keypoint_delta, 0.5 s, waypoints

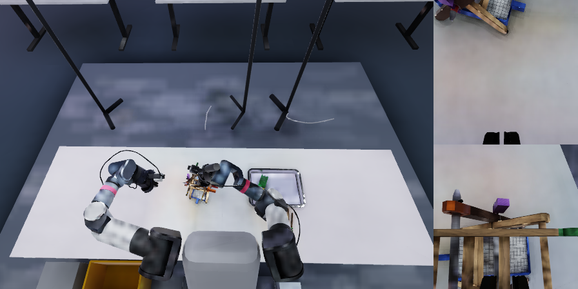R -100 1173 516, -47 83 31, 29 -18 94, 9. L -353 1183 468, 42 91 0, 0 0 -100, 0. Camera 1400, -1 85 53, 100 1 0

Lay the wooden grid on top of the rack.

R485495506510500516504501499 L500500500
